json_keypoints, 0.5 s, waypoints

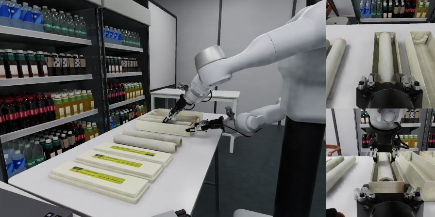R 478 -72 32, 96 -4 -26, -4 -100 0, 79. L 609 -77 49, 64 -2 -77, -4 -100 0, 53. Camera 250 886 353, 35 -91 -21, -93 -36 -1
{"right": {"points": [362.6, -67.6, 63.3, 480.1, -22.2, 31.7, 476.4, -121.5, 32.0]}, "left": {"points": [532.3, -73.9, 141.1, 607.7, -113.2, 48.8, 610.8, -40.3, 49.2]}}

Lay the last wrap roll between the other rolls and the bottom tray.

{"right": {"points": [362.5, -67.9, 63.3, 479.3, -42.7, 31.8, 477.2, -101.6, 31.9]}, "left": {"points": [531.3, -75.6, 143.3, 607.7, -88.3, 51.1, 608.6, -68.4, 51.2]}}
